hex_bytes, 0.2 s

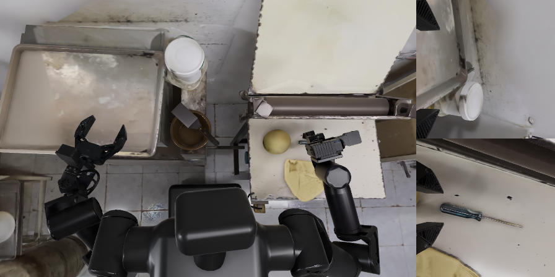R 448 979 160, 18 96 22, 27 16 -95, 42. L -316 771 209, 27 28 92, 96 1 -29, 103. Camera 1068, 2 98 18, 100 -2 0

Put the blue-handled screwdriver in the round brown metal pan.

85A80C8517687F0866961800800800800800800000
